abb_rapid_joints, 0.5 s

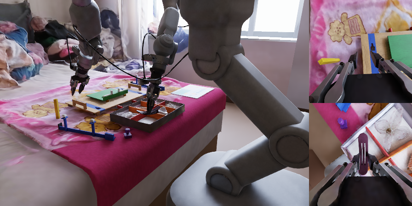R joints -160 -90 79 106 126 -10 36, 210 159 67, 0 32 -95, 83 -53 -18, 24. L joints -28 -51 105 -83 -131 3 -28, 612 262 96, 50 1 -87, 2 -100 0, 37. Camera -461 948 466, 59 -73 -33, -78 -63 0
T_ROB_R: MoveAbsJ [-160.5,-89.6,78.9,106.1,126.3,-10.4,36.0], vmax, fine, tool0;
T_ROB_R: g_MoveTo 24.3;
T_ROB_L: MoveAbsJ [-28.1,-51.3,105.0,-83.4,-131.3,3.2,-27.9], vmax, fine, tool0;
T_ROB_L: g_MoveTo 36.7;

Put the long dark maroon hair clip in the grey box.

T_ROB_R: MoveAbsJ [-165.1,-90.2,78.6,101.3,121.7,-13.2,34.7], vmax, fine, tool0;
T_ROB_R: g_MoveTo 0.0;
T_ROB_L: MoveAbsJ [-27.9,-51.2,104.9,-83.2,-131.3,3.2,-27.9], vmax, fine, tool0;
T_ROB_L: g_MoveTo 36.2;
